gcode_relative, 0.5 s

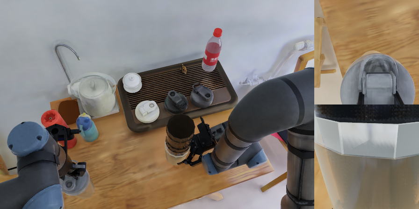R 366 -182 27, 1 94 -34, 100 -1 0, 78. L 350 180 197, -1 0 -100, -25 -97 0, 34. Camera 70 -12 1007, 47 -16 -87, -32 -95 0

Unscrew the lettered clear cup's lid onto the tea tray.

T1 G91 G1 X0.0 Y0.0 Z0.0 A0.0 B0.0 C0.0 S37.6
T2 G91 G1 X3.5 Y-67.9 Z80.8 A0.0 B-0.1 C-5.3 S0.0
